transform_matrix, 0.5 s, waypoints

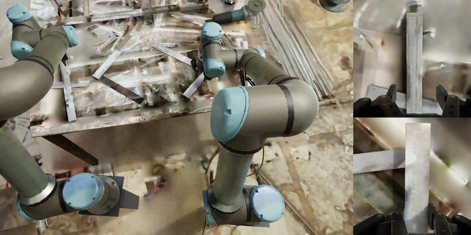R 575 -96 59, 0 0 -100, -56 -83 0, 36. L 574 605 90, 0 0 -100, 36 -93 0, 64. Camera -47 -3 1017, 38 2 -92, 6 -100 1
right matrix: 0.825 -0.564 0.000 0.575 -0.564 -0.825 0.001 -0.096 0.000 -0.001 -1.000 0.059; gripper: 0.036
left matrix: 0.932 0.364 0.001 0.574 0.364 -0.932 0.003 0.605 0.002 -0.003 -1.000 0.090; gripper: 0.064

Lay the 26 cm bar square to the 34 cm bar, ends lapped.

right matrix: 0.894 -0.449 -0.004 0.561 -0.449 -0.894 0.000 -0.067 -0.004 0.002 -1.000 0.043; gripper: 0.000
left matrix: 0.932 0.364 -0.001 0.574 0.364 -0.932 0.004 0.605 0.000 -0.004 -1.000 0.090
